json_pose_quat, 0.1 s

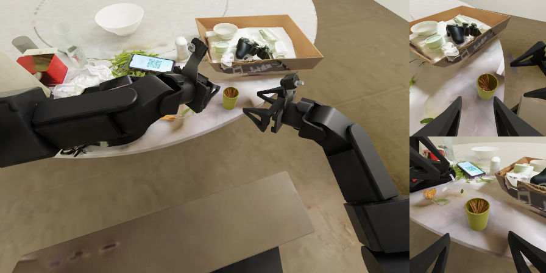R 553 -106 65, 60 75 -27, 78 -62 0, 73. L 567 15 117, 63 -63 -45, -70 -71 0, 40. Base. Camera 217 27 455, 50 1 -86, 0 -100 -1
{"right": {"position": [0.553, -0.106, 0.065], "rotation": [0.263, -0.718, -0.347, -0.543], "gripper": 0.073}, "left": {"position": [0.567, 0.015, 0.117], "rotation": [0.198, 0.788, -0.324, 0.484], "gripper": 0.040}, "base": [0.000, 0.000, 0.000]}

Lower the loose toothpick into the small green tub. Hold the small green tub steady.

{"done": true}
